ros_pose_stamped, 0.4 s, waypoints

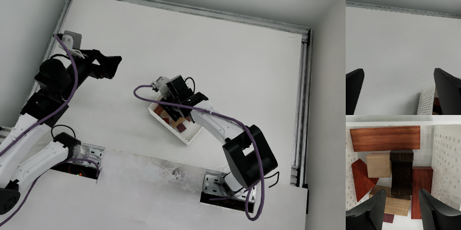R 245 -39 58, 22 40 -89, 87 -49 -1, 41. L 308 199 300, 94 -30 -16, -23 -91 36, 86. Camera -31 -84 998, 26 5 -96, 21 -98 0
right_pose: {position: {x: 0.2453, y: -0.0393, z: 0.0583}, orientation: {x: -0.840, y: -0.490, z: -0.198, w: 0.120}}
right_gripper: {position: 0.0413}
left_pose: {position: {x: 0.3075, y: 0.1992, z: 0.2996}, orientation: {x: 0.762, y: 0.024, z: 0.610, w: 0.215}}
left_gripper: {position: 0.0862}

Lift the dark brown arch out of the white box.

right_pose: {position: {x: 0.2445, y: -0.0411, z: 0.0376}, orientation: {x: -0.840, y: -0.490, z: -0.200, w: 0.120}}
right_gripper: {position: 0.0403}
left_pose: {position: {x: 0.3075, y: 0.1992, z: 0.2997}, orientation: {x: 0.762, y: 0.024, z: 0.610, w: 0.215}}
